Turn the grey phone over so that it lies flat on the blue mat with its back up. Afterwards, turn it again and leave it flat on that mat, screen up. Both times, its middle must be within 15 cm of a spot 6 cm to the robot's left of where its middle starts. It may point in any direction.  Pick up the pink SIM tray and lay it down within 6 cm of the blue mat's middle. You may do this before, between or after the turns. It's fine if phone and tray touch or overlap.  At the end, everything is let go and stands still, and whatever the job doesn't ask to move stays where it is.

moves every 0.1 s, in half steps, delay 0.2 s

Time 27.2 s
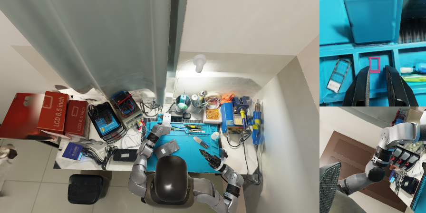C565 R555725292421475556501591542081e578727229 L512773345508589545599499486015e481726292

L496510502
L496512499
L500500500500500500500
L500500500
hold
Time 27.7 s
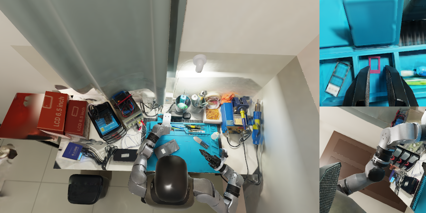C565 R555725292421475556501591542081e578727229 L512774346508588546599499486015e481726292

hold
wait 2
L500498500
L500494500
L497494500500500503500
L494496501500498503500
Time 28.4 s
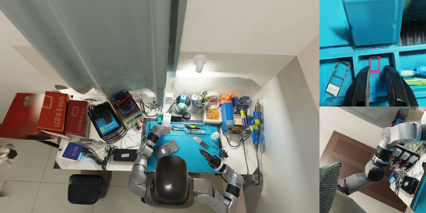C565 R555725292421475556501591542081e578727229 L512774346507588546599499486015e481725292

L496498502
L499500502
L500502503
L502506501
L499506502
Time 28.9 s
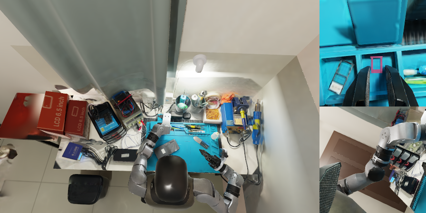C565 R555725292421475556501591542081e578727229 L511774346506589546599500487015e481725292

L499506502
L498508499
L497506498
L497506498
L497506498
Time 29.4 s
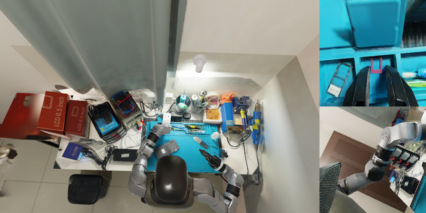C565 R555725292421475556501591542081e578727229 L512774347506588547599499487015e481725292

L497506498
L497506498
L497506498
L497506498
L498500499
L500492500500500500500
L498494499500500500505
L498494499499502502505
L500494500
L497496500
L498496503
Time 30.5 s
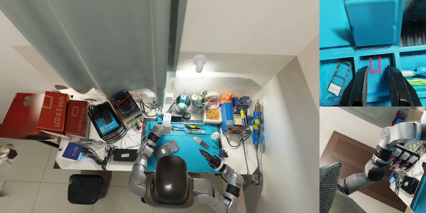C565 R555725292421475556501591542081e578727229 L512774346506589546599500486019e482725292

L499496504
L499496504
L499496502
hold
hold
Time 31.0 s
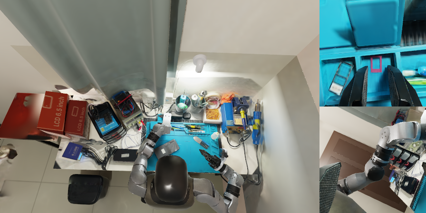C565 R555725292421475556501591542081e578727229 L512773346506589546599501486019e481725293

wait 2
L497502500
L496506499
L496508499
L497510500
L497510500
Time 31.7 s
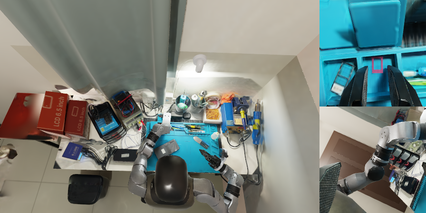C565 R555725292421475556501591542081e578727229 L511773346506589546599500486019e481725293

L496512499
L496508499
L496508499
L497506498
L496506499
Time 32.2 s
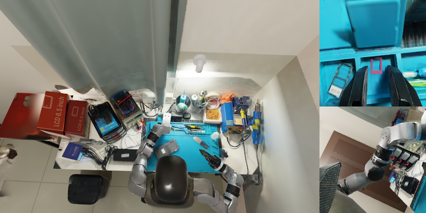C565 R555725292421475556501591542081e578727229 L512774347507588546599500486019e481725292

L497506498
L497506498
L496506499
L496504499
L496504499
L494504498
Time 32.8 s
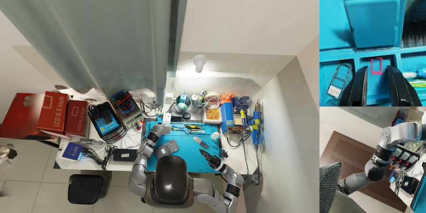C565 R555725292421475556501591542081e578727229 L512774347507588546599499486019e481725292

L494502498
L497502498499498502481
L497502498499498502481
L504502498500500497490
L504500498500500497490
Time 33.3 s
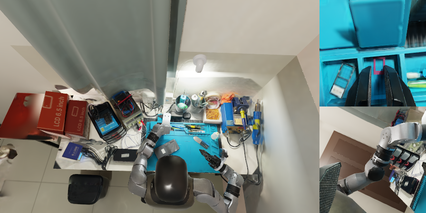C565 R555725292421475556501591542081e578727229 L511774347505588547599501487011e481725292

L504500498500500497490
L504502498
L504500498
hold
hold
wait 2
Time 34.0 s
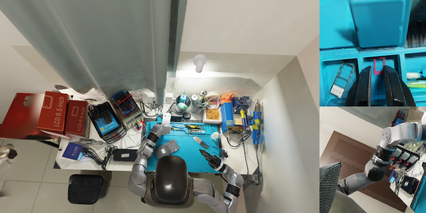C565 R555725292421475556501591542081e578727229 L511774347505588547599501487011e481725292

L502484497
L502464494
L508446489500506500490
L514432488504510498490
L539450467504528498490
L561468448504542498490
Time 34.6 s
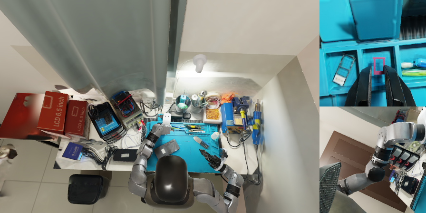C565 R555725292421475556501591542081e578727229 L512769343506589544599501484011e481726291

L576482434504552498490
L583486427504558498490
L584488426504560498490
L584490423504560498490
L583494424503556500490
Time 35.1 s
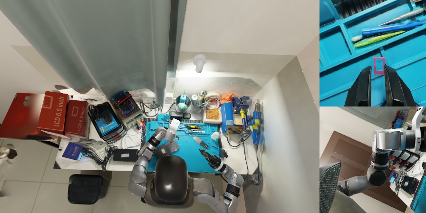C565 R555725292421475556501591542081e578727229 L526766329523589539587500450011e483729289

L579496426503554500490
L559510447504542501490e510486510
L542522466506530499490e503488510
L525532483504516498490
L514534498504506498490
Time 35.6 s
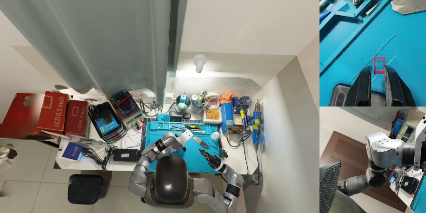C565 R555725292421475556501591542081e578727229 L540768314535589527563499422011e487728289

L506526509
L502518511
L502506511
L503498510
L503496510
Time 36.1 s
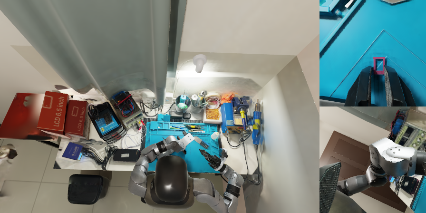C565 R555725292421475556501591542081e578727229 L542774312537589526560499420011e486729289

L501496508
L501496508
L501496508
L501496508
L501496506
L502496504
L502496504
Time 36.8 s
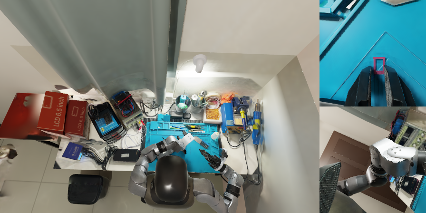C565 R555725292421475556501591542081e578727229 L542774313537589527561499420011e486729289

L500496503
hold
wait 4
L500500500500500500514
L500500500500500500513
L500500500500500500509
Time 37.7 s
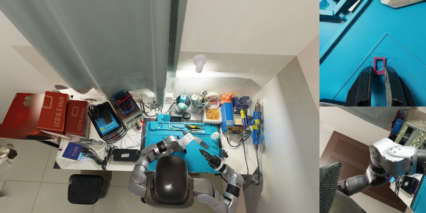C565 R555725292421475556501591542081e578727229 L542774314537589528561500421013e486729289

hold
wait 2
L500486500
L500472500
L495452496
L493442492498504496500
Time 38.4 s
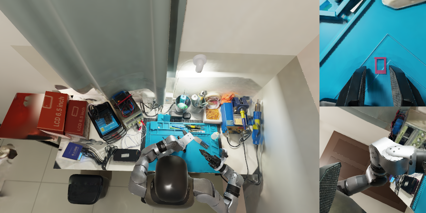C565 R555725292421475556501591542081e578727229 L542772314536589529561500421023e485729289

L466454482494512488526
L439470475493518482526
L416490473493520480536e380504498
L426492463493524475523e374490489
L429500465494522478523
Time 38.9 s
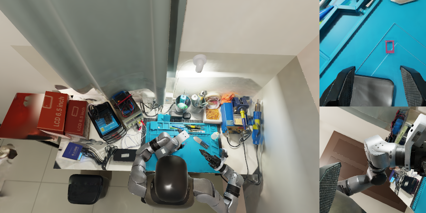C565 R555725292421475556501591542081e578727229 L531764313544586524556495417058e474728289

L445504460493520480513
L445508477498510489508
L450510483500506493500
L467508488
L479508492
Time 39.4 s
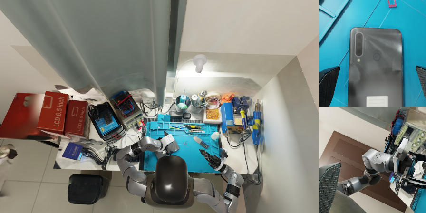C565 R555725292421475556501591542081e578727229 L516765307555582516546486412081e454726285

L491504496
L493504500
L497504500
L497504500
L496506499
